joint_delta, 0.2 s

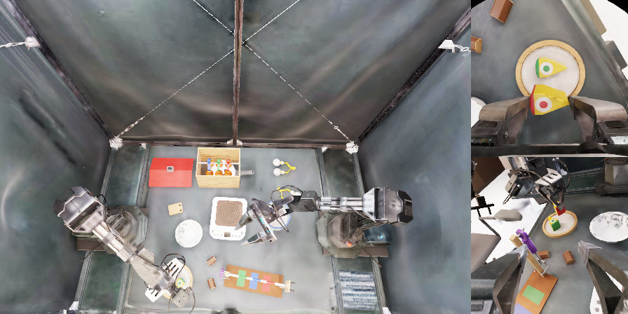R joints -11 -7 44 111 44 -109, -54 -28 224, -49 84 -25, 85 40 -34, 54. L joints -39 -2 31 1 60 -3, -193 235 87, 0 -1 -100, -79 61 -1, 51. Camera -226 7 1233, 43 -1 -90, 2 -100 2

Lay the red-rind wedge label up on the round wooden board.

R500500500500500500501 L504514506488488514485
